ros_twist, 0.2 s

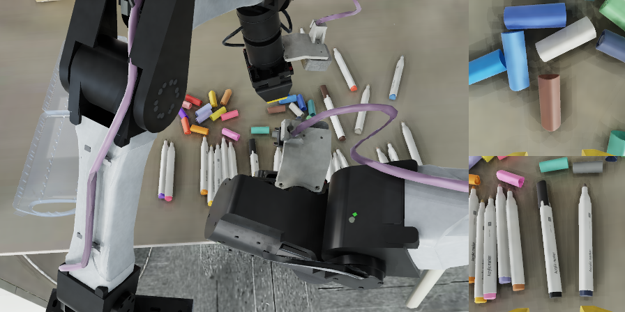R 171 93 135, 72 19 -66, 7 -98 -20, 20. L 394 104 66, 4 -17 -99, -97 -25 0, 22. Camera -79 110 606, 52 8 -85, 8 -100 -4

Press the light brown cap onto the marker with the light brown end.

right_twist: {linear: {x: 0.007, y: -0.126, z: -0.025}, angular: {x: -0.14, y: -0.02, z: 0.06}}
right_gripper: {position: 0.019}
left_twist: {linear: {x: 0.007, y: -0.002, z: -0.036}, angular: {x: 0.00, y: 0.03, z: 0.01}}
left_gripper: {position: 0.023}
